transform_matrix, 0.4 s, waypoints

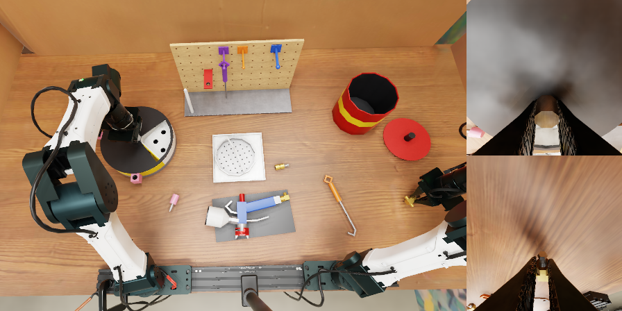R 195 -493 33, -10 20 -97, -90 -43 0, 15. L 399 319 69, 0 -1 -100, 99 -11 0, 24. Camera 68 26 801, 34 0 -94, -3 -100 -1
right matrix: 0.418 -0.903 -0.100 0.195 -0.880 -0.430 0.203 -0.493 -0.226 0.004 -0.974 0.033; gripper: 0.015
left matrix: 0.114 0.993 0.002 0.399 0.993 -0.114 -0.010 0.319 -0.009 0.003 -1.000 0.069; gripper: 0.024

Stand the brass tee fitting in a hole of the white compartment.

right matrix: 0.412 -0.907 -0.089 0.197 -0.887 -0.422 0.188 -0.497 -0.208 0.002 -0.978 0.051; gripper: 0.000
left matrix: -0.060 0.998 -0.004 0.398 0.998 0.060 -0.008 0.320 -0.008 -0.004 -1.000 0.069; gripper: 0.000
